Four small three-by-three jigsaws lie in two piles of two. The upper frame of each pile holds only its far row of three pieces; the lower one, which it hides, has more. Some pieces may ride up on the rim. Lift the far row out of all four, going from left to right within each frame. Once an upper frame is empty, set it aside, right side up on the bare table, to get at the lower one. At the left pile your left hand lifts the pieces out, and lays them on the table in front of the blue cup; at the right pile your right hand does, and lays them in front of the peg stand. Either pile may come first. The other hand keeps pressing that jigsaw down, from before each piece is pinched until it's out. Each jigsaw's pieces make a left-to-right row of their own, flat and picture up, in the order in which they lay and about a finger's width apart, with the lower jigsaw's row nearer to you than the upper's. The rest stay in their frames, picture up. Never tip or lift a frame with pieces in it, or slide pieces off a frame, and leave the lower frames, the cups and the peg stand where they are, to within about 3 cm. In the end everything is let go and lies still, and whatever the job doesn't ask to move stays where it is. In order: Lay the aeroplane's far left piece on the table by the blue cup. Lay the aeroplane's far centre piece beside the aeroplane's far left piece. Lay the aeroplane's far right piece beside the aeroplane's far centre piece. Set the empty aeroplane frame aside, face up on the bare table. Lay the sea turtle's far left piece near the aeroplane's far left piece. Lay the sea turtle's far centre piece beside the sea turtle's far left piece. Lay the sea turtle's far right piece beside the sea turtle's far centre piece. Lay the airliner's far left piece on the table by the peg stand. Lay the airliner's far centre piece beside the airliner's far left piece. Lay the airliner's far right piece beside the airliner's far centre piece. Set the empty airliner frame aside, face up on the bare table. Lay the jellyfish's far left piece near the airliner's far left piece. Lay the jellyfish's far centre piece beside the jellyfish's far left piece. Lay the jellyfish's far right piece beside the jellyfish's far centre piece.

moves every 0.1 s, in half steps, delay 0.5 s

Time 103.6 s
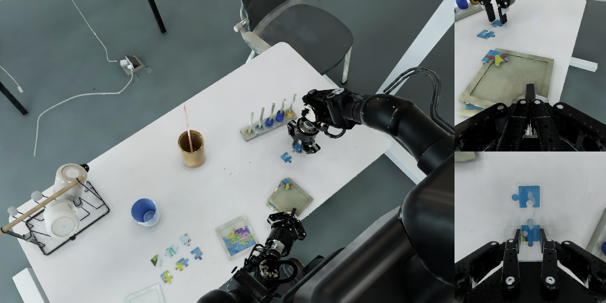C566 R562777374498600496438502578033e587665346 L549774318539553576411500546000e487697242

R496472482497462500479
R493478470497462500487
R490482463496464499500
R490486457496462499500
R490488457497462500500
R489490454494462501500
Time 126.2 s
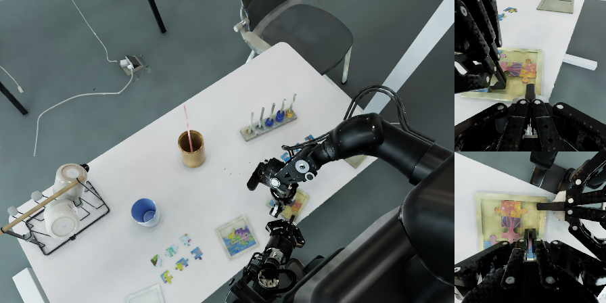C566 R540777323517598493450502414008e571665334 L548774312538553576411500545000e486699233

R528488543502514501500e516468525
R539494562503516500500
R542498561500518500500
R543504562500518500500
R546506562500520500500
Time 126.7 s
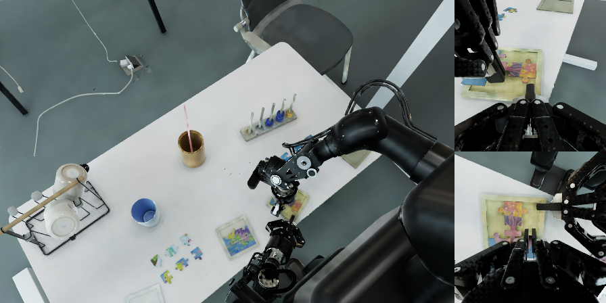C566 R541773323517598492449502414008e571662336 L548774312538553576411500545000e486699233

R544508558500518500500
R536508552501516498500
R528508539501512498500
R522508531500510500500
R521510526500510500500
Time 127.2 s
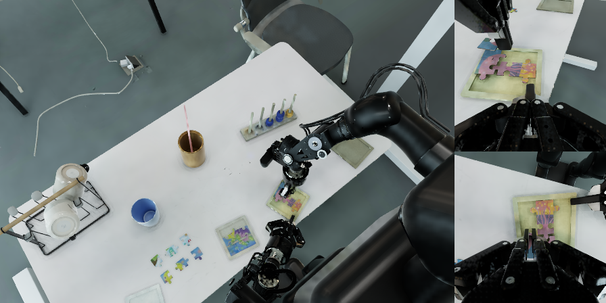C566 R550772336515598490437502422008e578658343 L548774312538553576411500545000e486699233

R518508523500510500500
R516506519500508500500e502500501
R512506517e500498500
R506506515503506500500
R503508510500510500500
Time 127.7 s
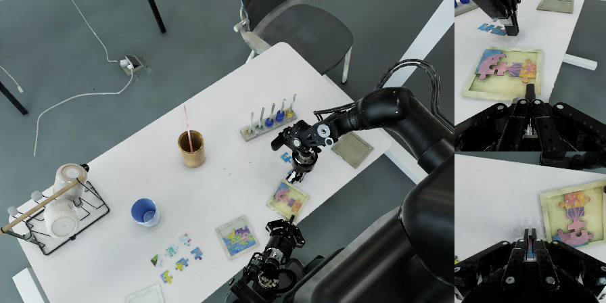C566 R558774346514598489429502430008e584659346 L548774312538553576411500545000e486699233

R506512509500510500500
R506510509500508500500
R503506502500504500506
R500502500500502500506
hold
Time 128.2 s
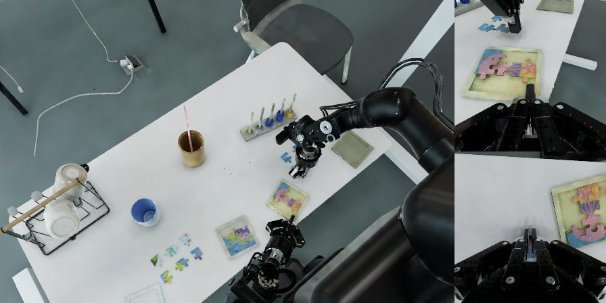C566 R561776350513598488424502435008e586659346 L548774312538553576411500545000e486699233

hold
hold
hold
R499490502502516501500
R499480502504532501500
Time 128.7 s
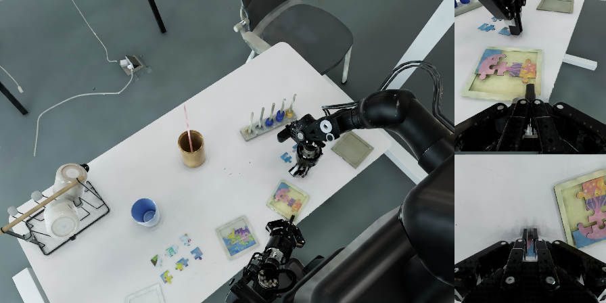C566 R562777351513598488422502438012e586661346 L548774312538553576411500545000e486699233

R495472496504536501521
R486470489504534501521
R476474479504534501514e484468498
R468480473504534501500e472472491
R464486471504532501500
R464492468504534501500
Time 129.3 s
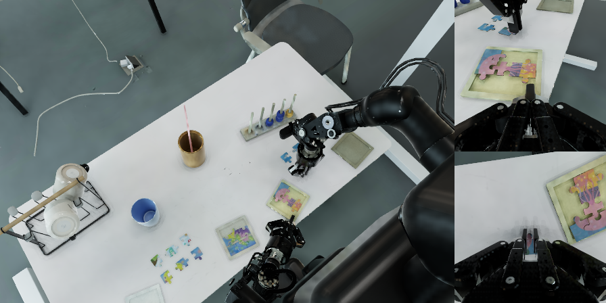C566 R561775351511599488413503451016e587659347 L548774312538553576411500545000e486699233

R465496466503534500500
R462498467503532500500e466494482
R462502467504534501500e461496478
R463504470507532500500
R468510469503532500500
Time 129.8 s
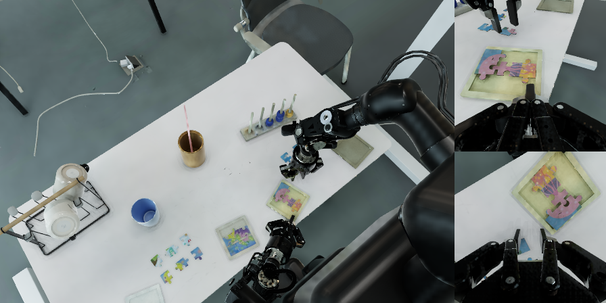C566 R555770345506599489402504483033e585653347 L548774312538553576411500545000e486699233

R473514472503530500500
R484512485503520500500
R485512486502520501500
R489514492504526501500
R492512491503520500500
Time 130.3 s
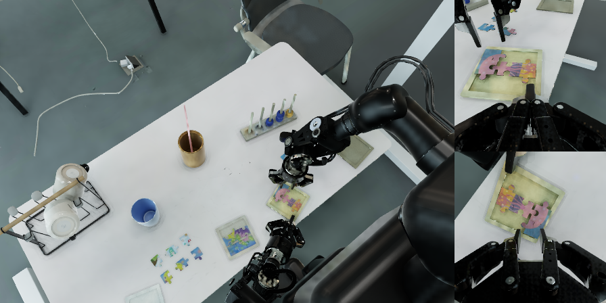C566 R546770337502600492401504516033e578654343 L548774312538553576411500545000e486699233

R495512494502522501500
R496514499503530502500
R501512498503522500500e496508495
R502508501501508498500e492500494
R498506503
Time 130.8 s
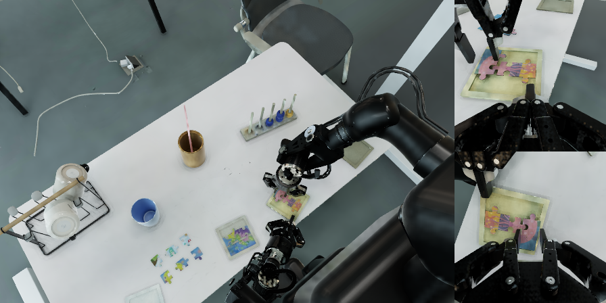C566 R542773332501600494407503537033e577659341 L548774312538553576411500545000e486699233

R499506502
R502506501
R502504501
R500504503
hold
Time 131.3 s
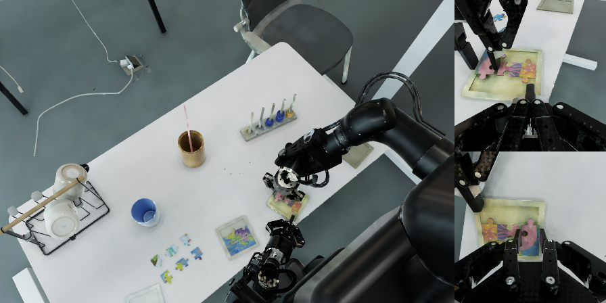C566 R541776331500600496414502552033e576662340 L548774312538553576411500545000e486699233

hold
hold
hold
R502502501500500500491
R503500500500500500491
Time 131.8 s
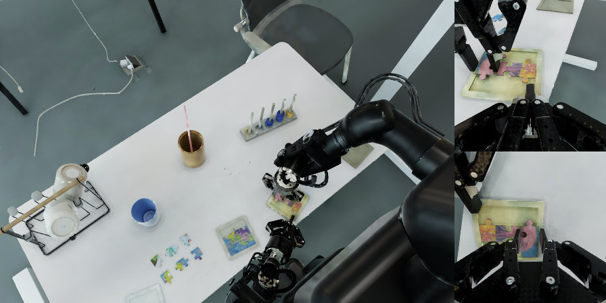C566 R541777331500600496414502552034e576662340 L548774312538553576411500545000e486699233

R503500500500500500493
R504502498
R504502498
R504502498
R503502500500500500507
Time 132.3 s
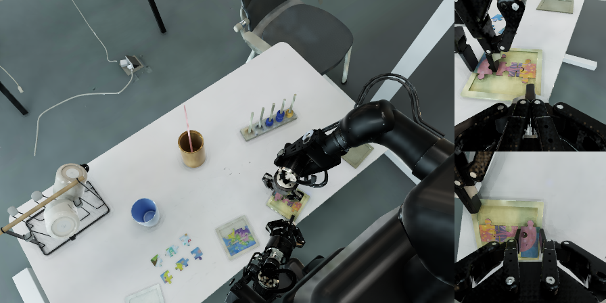C566 R541777332500600496414502552030e576663340 L548774312538553576411500545000e486699233

hold
R504502498
R504502498
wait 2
R502498501
R500496503
R500490503
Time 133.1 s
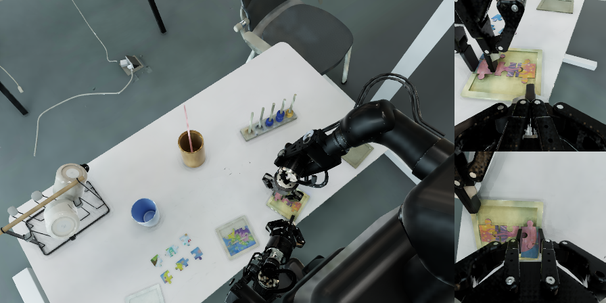C566 R541777332499600496414501552028e576662340 L548774312538553576411500545000e486699233

R499484504
R499478502
R499474502
R516478522500506500500
R533486542500512500500
R545494556502514501500
R550500557502514501500
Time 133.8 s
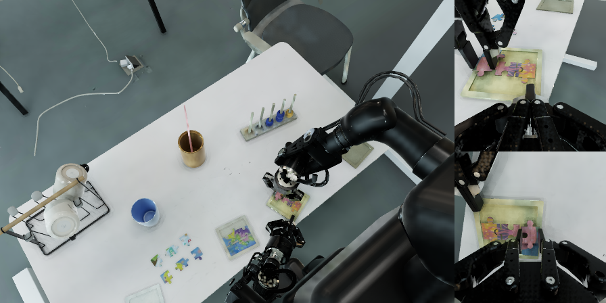C566 R541775332500600496414502552028e577661341 L548774312538553576411500545000e486699233

R552502557500516500500e533486520
R551504556500516500500e530486517
R547504560503514500500
R548506559503514500500
R548508556500514500500
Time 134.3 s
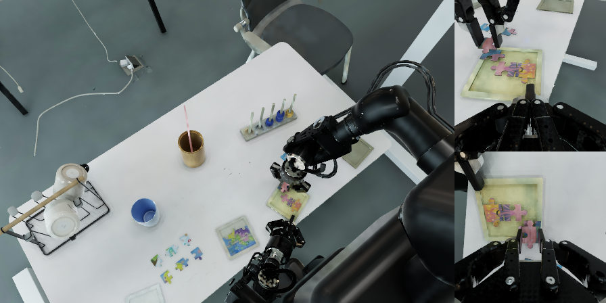C566 R547771339499600496418502558028e582657345 L548774312538553576411500545000e486699233

R541508548500514500500
R533506540503510500500
R526506529500508500500
R521508526500508500500
R519508524501508498500
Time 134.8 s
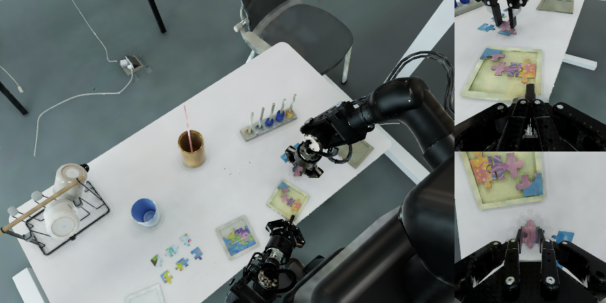C566 R560773352498600495426502568028e591655349 L548774312538553576411500545000e486699233

R517506518500506500500
R514504515
R513506512501506498500
R509508512501508498500e494502498
R507510510500510500500e492502497
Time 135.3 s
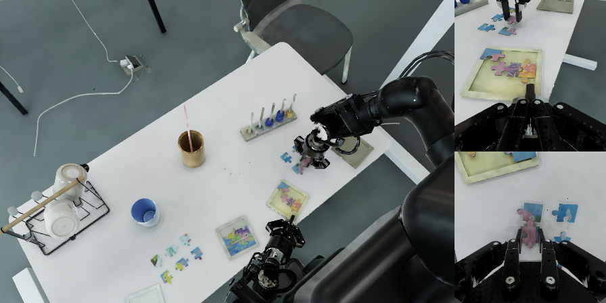C566 R567775360498600496432502573028e595656351 L548774312538553576411500545000e486699233

R504508511502506501500
R502504507502502501514
R502502501500500500506
hold
hold
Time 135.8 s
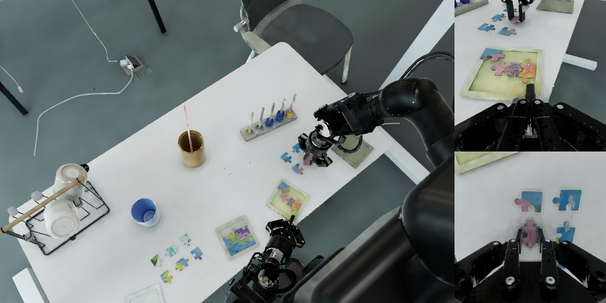C566 R570776362498600495437503578028e596658351 L548774312538553576411500545000e486699233

hold
hold
R499490502500484500500
R499480502497468500500
R494474495497462500478
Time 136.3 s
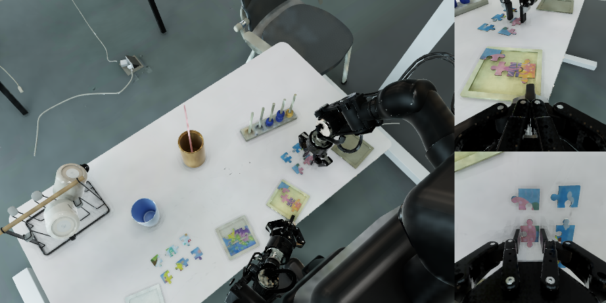C566 R570777363498600496438502579034e596658351 L548774312538553576411500545000e486699233

R493474490497462500478
R486478479497462500486
R480484473497462500500
R477488468496460499500
R478490469496460499500e461484486
R477492468497462500500e459484484
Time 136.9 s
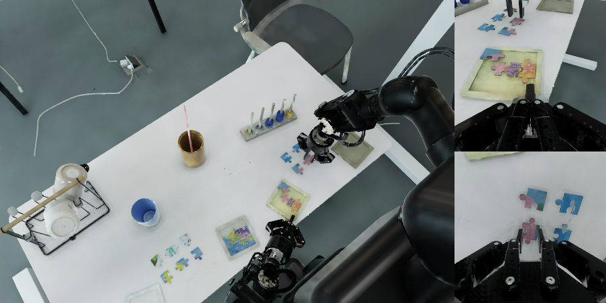C566 R570774363499600494422503563021e594655351 L548774312538553576411500545000e486699233

R475494466497460500500
R475496466497460500500
R477496468497462500500
R478498466496462499500
R478500469497460500500
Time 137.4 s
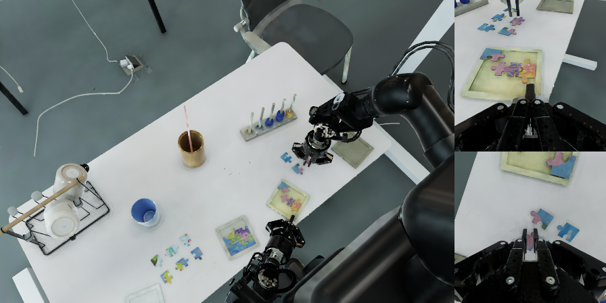C566 R565770357502600491406505532013e588650349 L548774312538553576411500545000e486699233

R477500470497460500500
R477500468497462500500
R477504468497462500500
R477506468497460500500
R477508470497460500500
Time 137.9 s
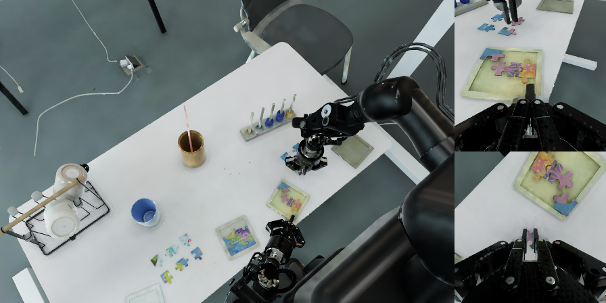C566 R560770349506599489400505497013e581649345 L548774312538553576411500545000e486699233

R479508472497462500500
R482512477497462500500e493522492
R486514479496462499500e500526497
R492508487496480499500
R493508492497478500500
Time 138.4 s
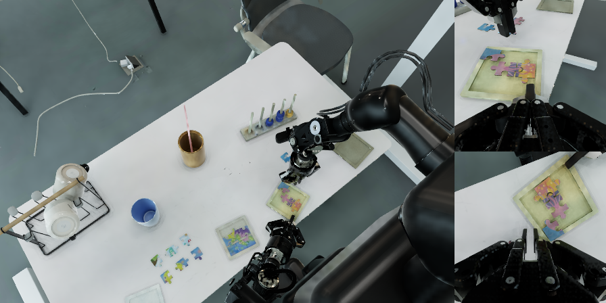C566 R554771342510599489408505462013e574650341 L548774312538553576411500545000e486699233

R493510492497470500500
R496508492500478500500e506518502
R498510496499476502500e512520507
R500512497494470501500
R501510498497480500500
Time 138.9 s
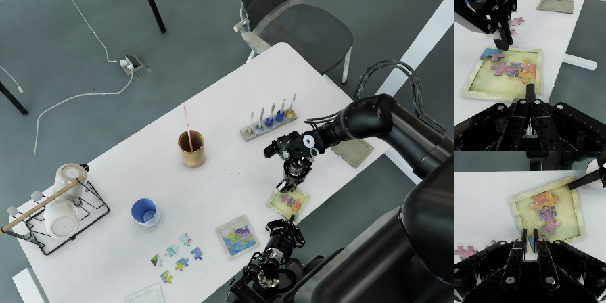C566 R550773337513599490423504437013e572654338 L548774312538553576411500545000e486699233

R497508498
R498508499e517520508
R500506500e520522510
R503506500
R502504501
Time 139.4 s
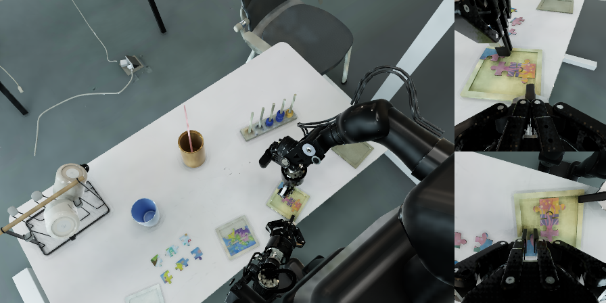C566 R549776336515598491441502419013e572658338 L548774312538553576411500545000e486699233

hold
hold
hold
hold
hold
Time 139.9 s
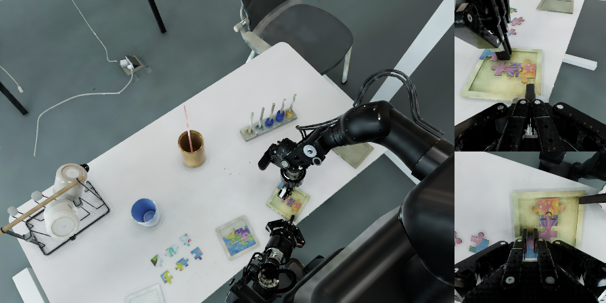C566 R548777336515598491442502418013e574661339 L548774312538553576411500545000e486699233

hold
hold
hold
R502502501501502498494
R502500501501502498494
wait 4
R500498503
R500496503
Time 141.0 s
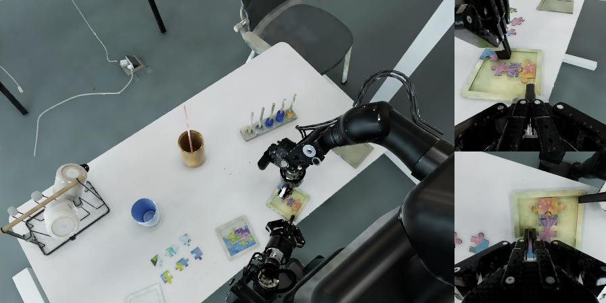C566 R548777336516598491441502419008e574661339 L548774312538553576411500545000e486699233

R500486503
R500476503
R514478518499504502500
R530484533499508502500e539486532
R545490546500510500500e548490533 L498492499
R551494546500512500500 L498482499
R552498547500512500500 L490460497502498501540
R551498546500512500500 L482444497502498501540
R552498547500510500500 L470442487502498501540
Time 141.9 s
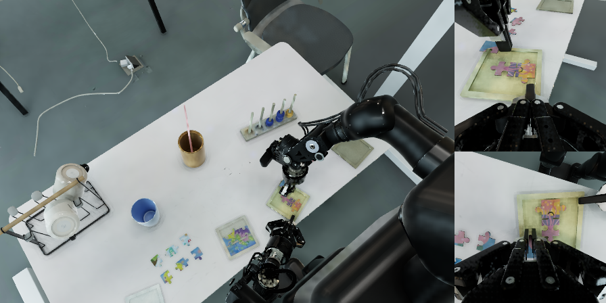C566 R551774338515598491441502420008e576658341 L548774312538553576411500545000e486699233

R552500547498510499500 L457444480503498500530e452466464
R552502547498512499500 L448454473503498500518e452464457
R551504548500512500500 L444460471502498501508
R549504544500510500500 L452468474
R541504538502510501500 L462474481
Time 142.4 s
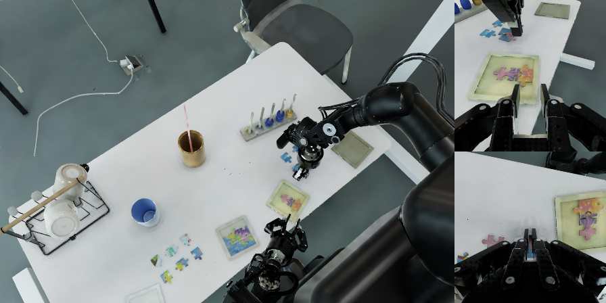C566 R563773350514598490434502425008e587656348 L547767310538554575411500545035e481696231

R532504531502508501500 L471480486
R525504526500506500500 L479484492
R520504520500506500500 L485488494
R517504518500506500500 L490488497
R515504514 L491490498
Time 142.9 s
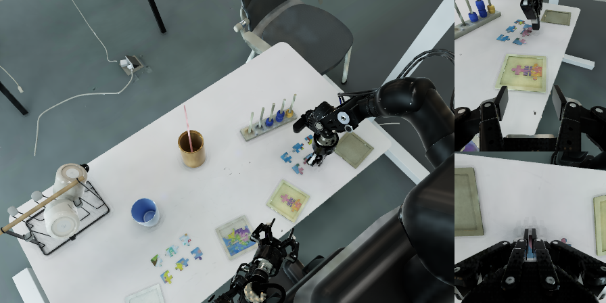C566 R576774361514598488428502431008e595656351 L536758303538554575411500545059e471688223

R510502513500504500500 L493490500
R508504509500506500500 L496492502
R506506509500506500500 L499492504
R507508508500506500500 L499492504
R504506505 L499494504
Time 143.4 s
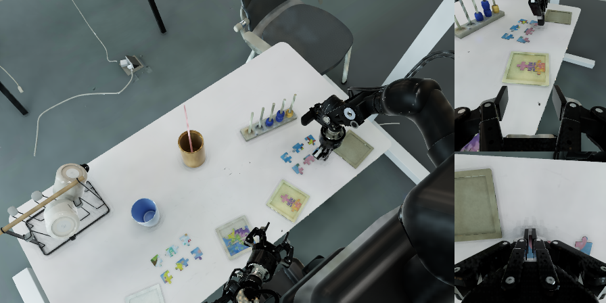C566 R581775366513598488425502434008e598658351 L532756300537554575410500545059e468684220

R500504500499502502506 L499494504
R497500500499502502506 L499496504
L499496502
hold
hold
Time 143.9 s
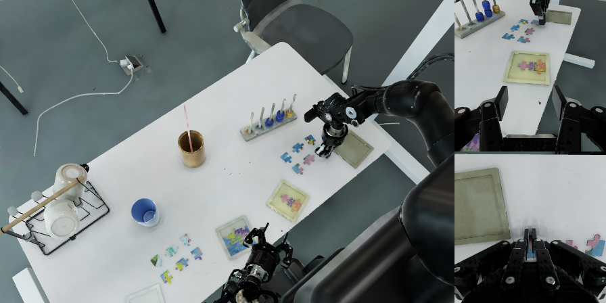C566 R584777369513598488422503437008e599660351 L532755300537554575410500545059e468683219

hold
hold
hold
R499488502
R500476500
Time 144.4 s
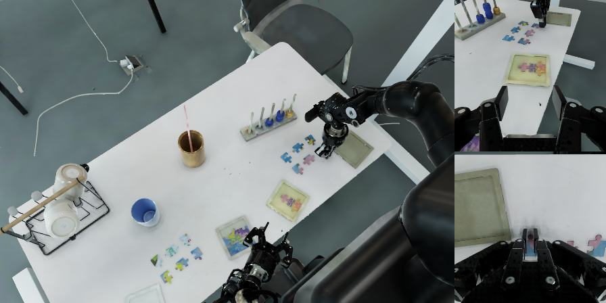C566 R584777368513598487422502438013e600659351 L532755300537554576410500545059e468683219

R506452505500500500540
R513434510500500500540
R528422523502500501535
R540420530502500501517
R545420534501502498507
R542424531
R528440523
R518456513
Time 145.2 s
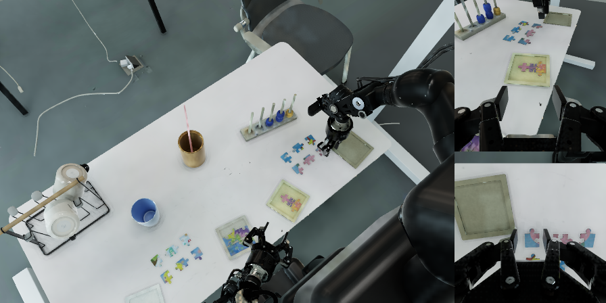C566 R586767370512598487422502438048e603651353 L532754300537554576410500544059e467683219

R508478503
R504492501e496488499
Re491494498
hold
hold
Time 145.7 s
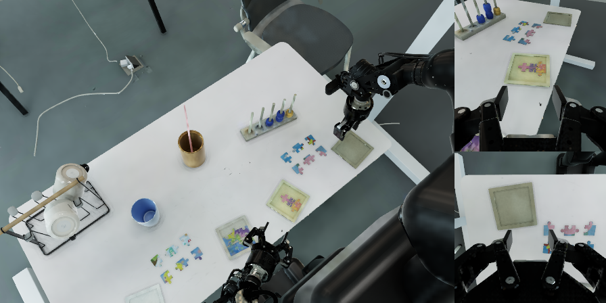C566 R594749376513598487421503438060e612637353 L532754300537554576410500544059e467683219

hold
hold
hold
hold
hold
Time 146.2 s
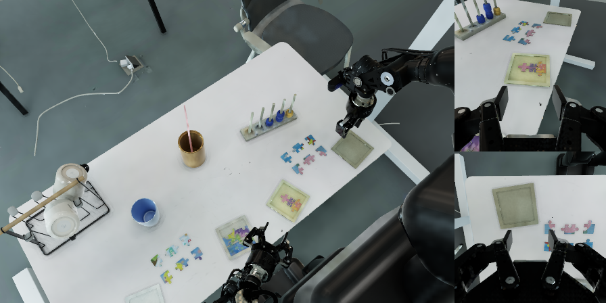C566 R595747377513598487421502438060e613635353 L532754300537554576410500544059e467683219

hold
hold
hold
hold
hold
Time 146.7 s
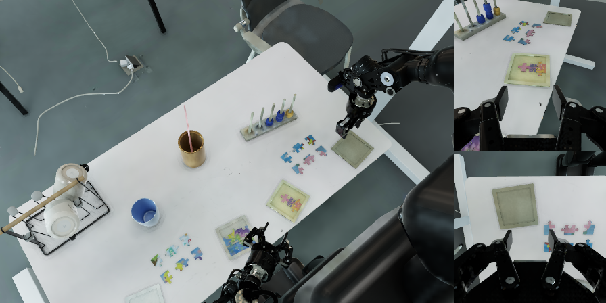C566 R595747377513598487421502438060e612635353 L532754300537554576410500544059e467683219

hold
hold
hold
hold
hold
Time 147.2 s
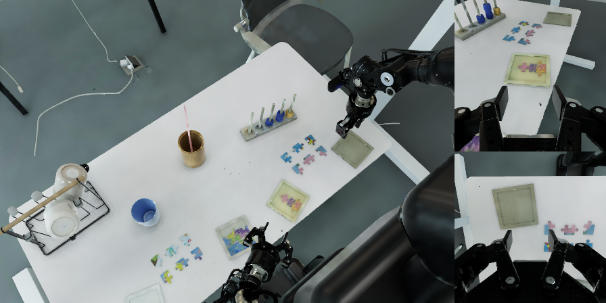C566 R595747377513598487421502438060e612635353 L532754300537554576410500544059e467683219

done
